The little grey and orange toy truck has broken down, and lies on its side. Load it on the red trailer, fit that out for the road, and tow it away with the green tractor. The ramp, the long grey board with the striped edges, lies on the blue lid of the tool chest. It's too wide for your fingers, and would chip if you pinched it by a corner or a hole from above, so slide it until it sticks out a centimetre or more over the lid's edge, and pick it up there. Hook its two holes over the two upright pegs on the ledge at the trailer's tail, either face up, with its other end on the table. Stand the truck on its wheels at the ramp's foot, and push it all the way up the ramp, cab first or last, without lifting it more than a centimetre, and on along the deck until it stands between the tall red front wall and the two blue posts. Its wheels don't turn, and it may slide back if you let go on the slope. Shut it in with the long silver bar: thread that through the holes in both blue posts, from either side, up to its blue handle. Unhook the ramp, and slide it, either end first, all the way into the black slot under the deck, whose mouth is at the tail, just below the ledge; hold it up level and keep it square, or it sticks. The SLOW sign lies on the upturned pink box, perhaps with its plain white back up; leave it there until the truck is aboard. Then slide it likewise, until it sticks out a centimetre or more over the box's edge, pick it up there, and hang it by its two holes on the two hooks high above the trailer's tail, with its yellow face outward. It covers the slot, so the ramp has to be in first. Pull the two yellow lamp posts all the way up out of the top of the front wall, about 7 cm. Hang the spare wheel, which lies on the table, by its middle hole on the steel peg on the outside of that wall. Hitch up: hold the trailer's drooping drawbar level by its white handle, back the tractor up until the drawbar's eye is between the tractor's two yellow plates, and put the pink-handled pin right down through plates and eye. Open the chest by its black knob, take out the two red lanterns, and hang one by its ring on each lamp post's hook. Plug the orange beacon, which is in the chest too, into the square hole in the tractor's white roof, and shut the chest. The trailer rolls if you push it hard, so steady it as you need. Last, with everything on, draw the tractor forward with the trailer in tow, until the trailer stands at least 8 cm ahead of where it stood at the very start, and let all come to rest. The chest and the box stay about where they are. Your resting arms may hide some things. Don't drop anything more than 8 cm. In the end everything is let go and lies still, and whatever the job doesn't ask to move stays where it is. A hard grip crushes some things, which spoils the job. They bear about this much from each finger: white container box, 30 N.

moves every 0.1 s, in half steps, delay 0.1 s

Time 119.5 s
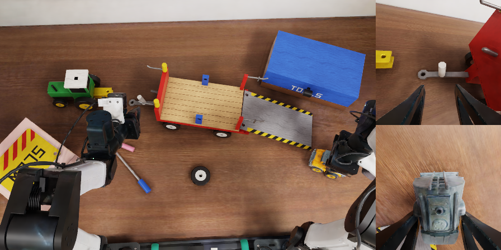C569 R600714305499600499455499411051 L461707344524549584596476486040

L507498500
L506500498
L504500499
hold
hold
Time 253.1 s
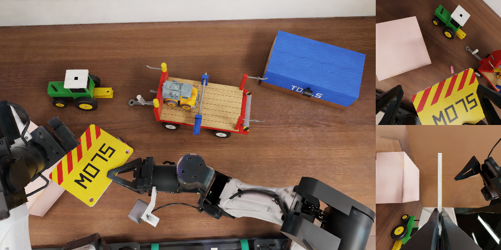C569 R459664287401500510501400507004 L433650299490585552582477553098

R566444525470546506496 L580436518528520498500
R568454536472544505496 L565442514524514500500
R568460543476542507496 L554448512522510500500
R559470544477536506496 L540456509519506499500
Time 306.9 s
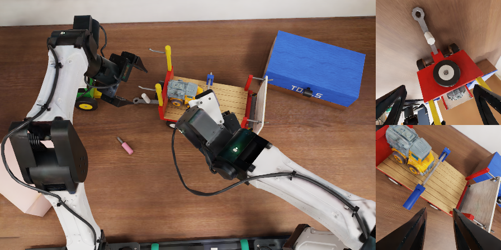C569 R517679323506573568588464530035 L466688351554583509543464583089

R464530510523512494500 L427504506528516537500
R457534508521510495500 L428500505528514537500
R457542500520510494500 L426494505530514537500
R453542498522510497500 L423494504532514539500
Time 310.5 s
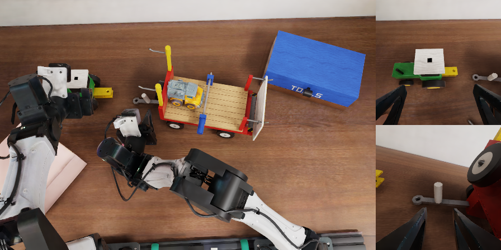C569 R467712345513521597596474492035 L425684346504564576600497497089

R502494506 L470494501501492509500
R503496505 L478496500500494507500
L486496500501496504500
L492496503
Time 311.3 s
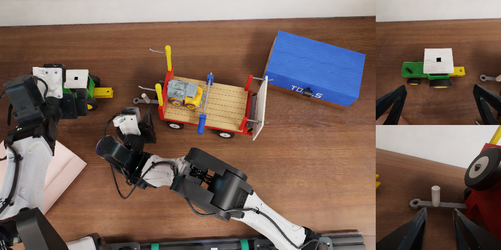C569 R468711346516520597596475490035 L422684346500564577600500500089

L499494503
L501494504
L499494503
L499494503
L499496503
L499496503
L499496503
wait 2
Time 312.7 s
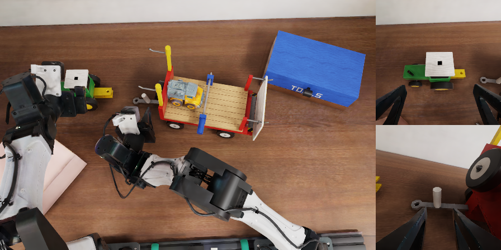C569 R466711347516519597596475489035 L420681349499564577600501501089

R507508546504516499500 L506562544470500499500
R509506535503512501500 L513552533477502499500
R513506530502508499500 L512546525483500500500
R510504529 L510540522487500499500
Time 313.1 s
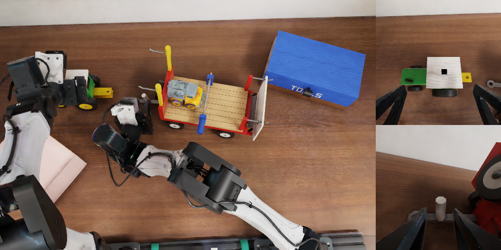C569 R467713354522518596595475482035 L419687355498571570600501501089

R509506530 L512544521486502497500
R507508524 L513542513486502497500
R502506513 L516540509489502498500
R497504502 L516536509492502498500
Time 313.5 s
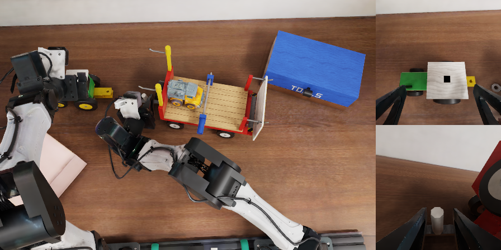C569 R469713358525517595595476480035 L419690358498574568600502501089

R494504499 L517538510492502496500
R494504499 L515538511493502497500
R494504499 L515534514495502496500
R494504499 L516534513495502496500
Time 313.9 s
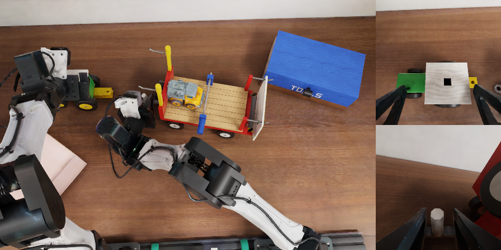C569 R469713359524517595595476480035 L419693359498574567600502501089

R497504499 L517530510495500496500
L516526506493502497500
L517522503
L515522504
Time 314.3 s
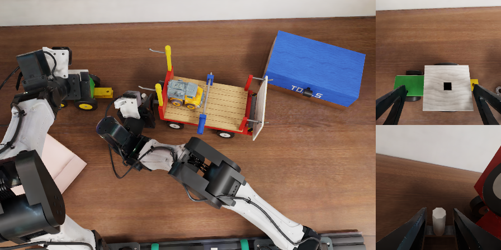C569 R469713359524518596595475481035 L419693361498574567600502501089

L516524501493502497500
L517526500493502497500
R500500500500500500495 L513522498
R500500500500500500495 L508514497
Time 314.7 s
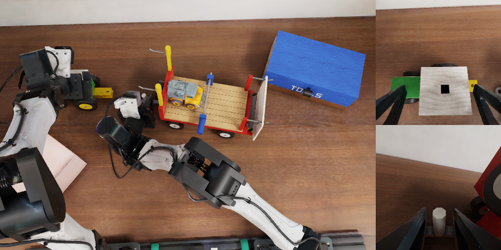C569 R469713359524518596595475481034 L420695361499575566600501500089

R500500500500500500490 L502508496
R500500500500500500490 L502506496
R500500500500500500490 L502506496
R500500500500500500490 L502506496
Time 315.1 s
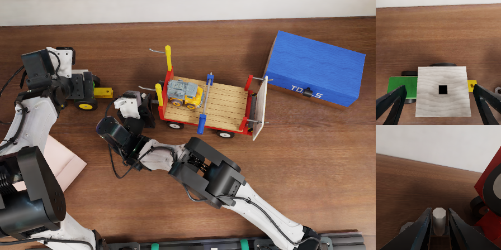C569 R469713359524518596595475481020 L421696361499575566600501500089

R500500500500500500490 L501506497
R500500500500500500492 L501506497
R502500499500502500493 L501504497
R502500499500502500495 L501502497
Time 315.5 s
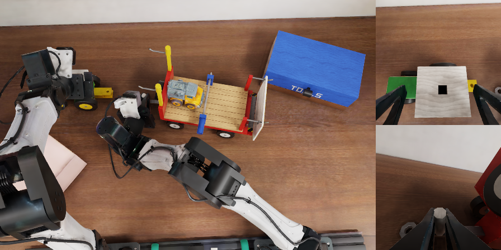C569 R468713359523518596595475481014 L421696361499576565600501500089

R502500499501502502495 L501502497
R502500499501502502505 L501502497500500500495
L501502497500500500495
L501502497500500500490
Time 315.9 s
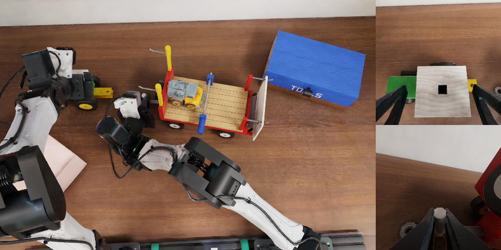C569 R468713359523518596595475481014 L421696361499576565600501500085

L501502497500500500490
L501502497500500500490
L501502497500500500490
L501502497500500500490
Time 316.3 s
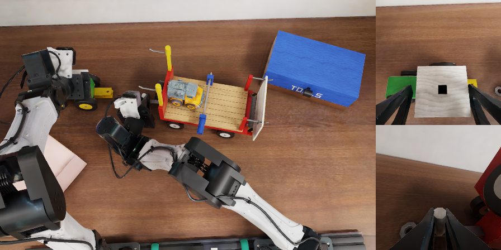C569 R468713359524518596595475481014 L421696361499576565600501500071

L500500500500500500490
L500498500500500500490
L498498501500500500490
L498498501500500500495
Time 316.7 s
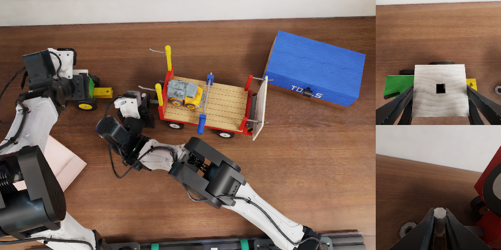C569 R468713359524518596595476481014 L421697361500576565600500500061

L498498501500500500495
L498498501500500500495
L498498501500500500505
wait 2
R503496501502500506500 L522498500500504500500
R503492501502500513500 L539500500500510500500
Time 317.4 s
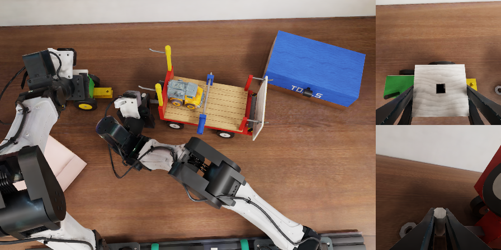C569 R468713359524518596595476481014 L421697361500576565600500500061

R504492499504500517500 L546500500500512500500
R503490498504498519500 L551500497500512500500
R502490496504498519500 L547500494500512500500
R502492496500496517500 L540500492500510500500
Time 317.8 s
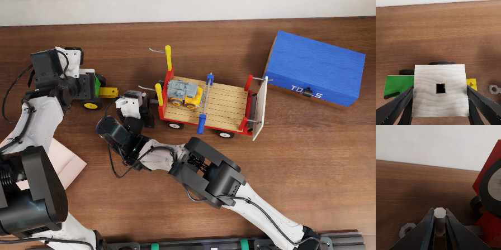C569 R469712359525516596596482478014 L427697361503576565600500495061

R501492497500494517500 L533500492500508500500
R501494497499494516500 L530500491500508500500
R501494497500492514500 L529500492500508500500
R501494497499492513500 L526500492500506500500
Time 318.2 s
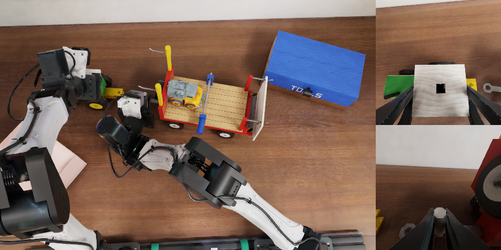C569 R469711359525516596597487477014 L430697361504576564600500493061

R502492496498492518500 L520500494
R502490496500492524500 L514500493
R502490496499492520500 L513500494
R501496497497492514500 L512500492
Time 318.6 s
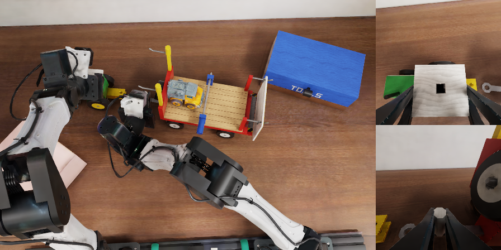C569 R469710359524516596597496477014 L432697361505576564600500492061

R498498497496492508500 L512500492
R498498497497492507500 L510500493
R498498497496492505500 L505500494
R498500497496492505500 L499500496
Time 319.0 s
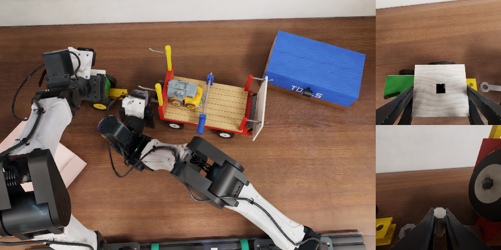C569 R470710359523516596597498477014 L434697361506576564600500490061

R498500497496492505500 L498500497
R498500497496492505500 L496500498
R498498497496492505500
R498500497496490505500
R498500497496490505500
R498500497496492505500 L509500499500502500500
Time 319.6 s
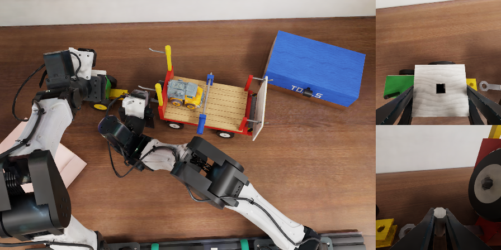C569 R470710359523516596597499476014 L434697361506576564600500490061

R498500497495492503500 L522500497
R498500497495492503500 L518500498
R498500497495490503500 L523500499500504500500
R498500497495490503500 L524500500
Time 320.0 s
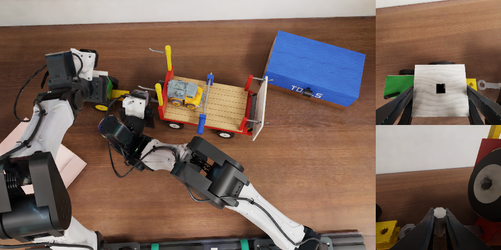C569 R470710359523516596597499476014 L435697360507576564599500489061

R498500497495490503500 L527500501501504502500
R498500497495490503500 L521500503
R498502497496492501500 L518500502
R496502498496494498500 L518500502500502500500
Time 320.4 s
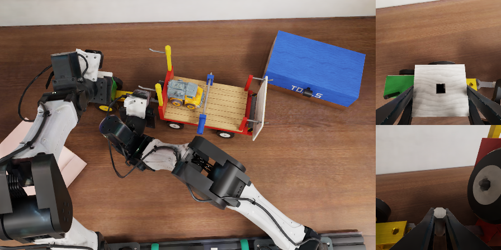C569 R470709359521517596598501479014 L438697359508576564599500487061

L523500501
L523500501501504502500
L517500503
L512500504
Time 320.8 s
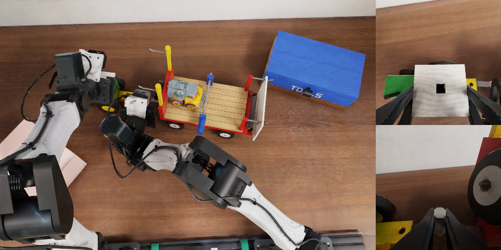C569 R470709359520518596598501480014 L441697359509576564599500486061

L507500503
L505500504
L505500504
L505500504
